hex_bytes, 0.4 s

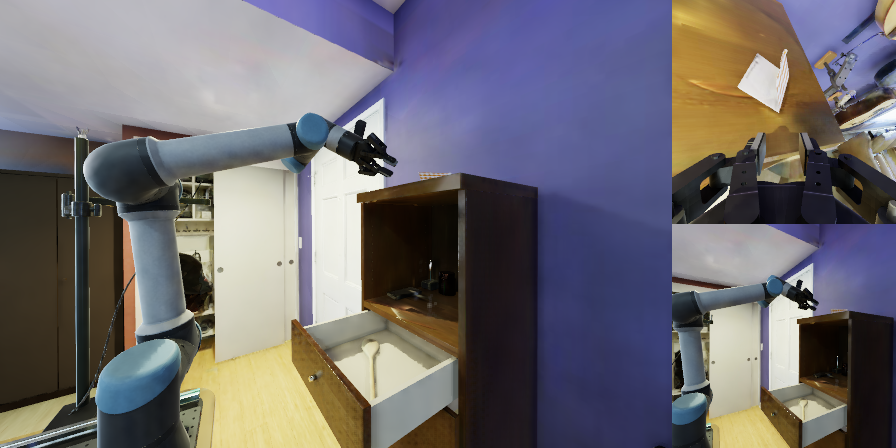R 149 -160 606, 81 53 -26, 11 -57 -82, 31. Camera 497, 0 0 100, 100 0 0

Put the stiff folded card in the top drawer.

9297439D77E37FF7FDA00
